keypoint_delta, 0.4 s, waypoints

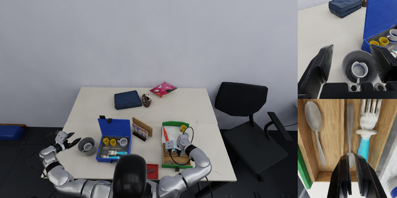R 200 948 376, -2 100 1, -1 -1 100, 11. L -425 827 417, 49 37 79, 85 0 -53, 57. Camera 1008, 1 75 66, 100 -1 0

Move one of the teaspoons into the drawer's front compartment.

R503536500500500504502501495 L500500500496500502504500498
